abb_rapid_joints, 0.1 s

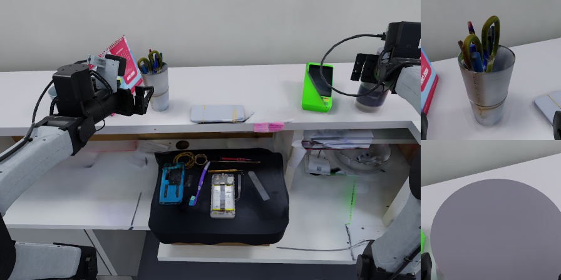R joints -9 89 80 -17 10 5, 471 -416 460, 84 -31 -45, -34 -94 1, 97. L joints -6 64 49 3 15 2, 383 230 473, 92 -34 -19, -35 -94 1, 98. Camera -253 -3 872, 74 5 -67, 4 -100 -3
T_ROB_R: MoveAbsJ [-9.0,89.5,79.6,-17.4,9.9,4.6], vmax, fine, tool0;
T_ROB_R: g_MoveTo 97.2;
T_ROB_L: MoveAbsJ [-5.8,63.9,49.2,3.3,14.6,2.3], vmax, fine, tool0;
T_ROB_L: g_MoveTo 97.9;

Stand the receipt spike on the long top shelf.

T_ROB_R: MoveAbsJ [-7.3,82.1,77.1,-22.5,12.0,5.7], vmax, fine, tool0;
T_ROB_R: g_MoveTo 98.2;
T_ROB_L: g_MoveTo 98.2;
